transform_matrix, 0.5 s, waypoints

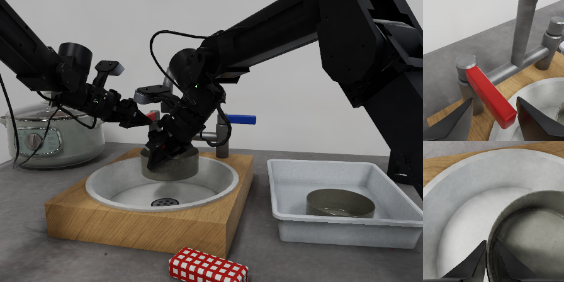R 378 139 100, 12 61 -79, 98 -22 -2, 8. L 517 213 152, 70 -56 -44, -62 -78 0, 40. Camera -215 -75 311, 95 17 -26, 18 -98 0
right matrix: 0.183 0.975 0.125 0.378 0.765 -0.221 0.605 0.139 0.618 -0.015 -0.786 0.100; gripper: 0.008
left matrix: 0.348 -0.620 0.703 0.517 -0.272 -0.784 -0.557 0.213 0.897 0.002 -0.441 0.152; gripper: 0.040

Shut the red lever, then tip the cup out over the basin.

right matrix: 0.182 0.975 0.125 0.379 0.764 -0.220 0.606 0.139 0.619 -0.015 -0.786 0.099; gripper: 0.000
left matrix: 0.343 -0.658 0.671 0.525 -0.290 -0.753 -0.590 0.235 0.893 0.007 -0.449 0.151
